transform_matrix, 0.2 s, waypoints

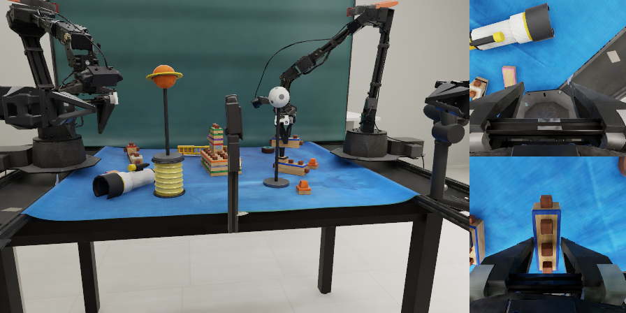R 109 -234 79, 0 -2 -100, 89 -45 1, 31. L -152 347 158, 0 0 -100, -64 77 0, 56. Camera -979 107 274, 96 -14 -22, -15 -99 0
right matrix: 0.454 0.891 -0.003 0.109 0.891 -0.454 -0.021 -0.234 -0.020 0.007 -1.000 0.079; gripper: 0.031
left matrix: -0.771 -0.637 0.000 -0.152 -0.637 0.771 0.005 0.347 -0.003 0.004 -1.000 0.158; gripper: 0.056

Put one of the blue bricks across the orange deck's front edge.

right matrix: 0.327 0.945 -0.001 0.093 0.945 -0.327 -0.011 -0.196 -0.010 0.003 -1.000 0.098; gripper: 0.020
left matrix: -0.770 -0.637 0.001 -0.152 -0.637 0.770 0.006 0.347 -0.005 0.004 -1.000 0.158
